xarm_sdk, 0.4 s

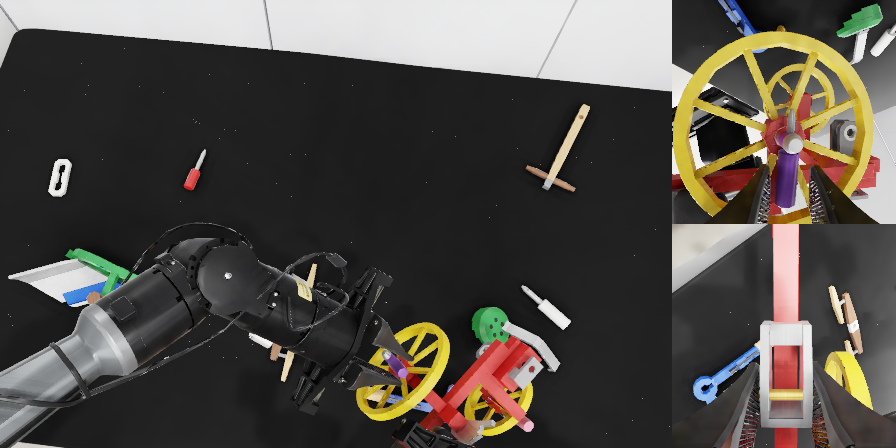R 119 -79 158, 24 46 -86, 48 71 51, 23. L 203 -54 176, -15 -74 -66, 86 -43 28, 20. Camera 103 -8 800, 36 3 -93, 9 -100 0
right.set_servo_cartesian([119.3, -79.4, 157.7, 149.0, -2.5, 147.9])
right.set_gripper_position(195)
left.set_servo_cartesian([202.8, -54.1, 175.9, 156.9, 44.2, 46.7])
left.set_gripper_position(167)

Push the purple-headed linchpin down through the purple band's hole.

right.set_servo_cartesian([119.5, -79.3, 157.9, 148.9, -2.6, 147.8])
right.set_gripper_position(0)
left.set_servo_cartesian([204.8, -46.1, 183.2, 156.6, 44.1, 47.0])
left.set_gripper_position(164)
